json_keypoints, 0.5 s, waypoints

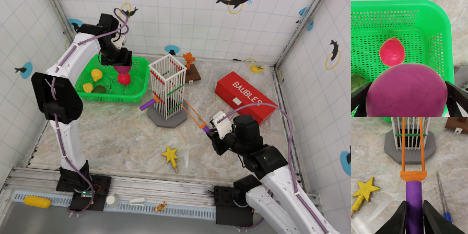R 190 -166 167, 57 52 -63, 69 -73 3, 18. L 482 225 195, 42 -9 -90, -4 -100 8, 78. Camera -156 -47 829, 52 2 -85, 8 -100 2
{"right": {"points": [121.0, -228.7, 243.5, 176.8, -152.8, 166.8, 202.6, -180.1, 167.8]}, "left": {"points": [431.1, 235.7, 303.5, 479.8, 176.6, 199.0, 484.2, 273.8, 191.6]}}

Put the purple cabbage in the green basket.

{"right": {"points": [135.0, -216.2, 220.9, 193.6, -149.8, 139.3, 207.2, -164.4, 139.5]}, "left": {"points": [431.2, 236.2, 227.3, 472.9, 193.0, 113.6, 461.7, 284.9, 112.3]}}
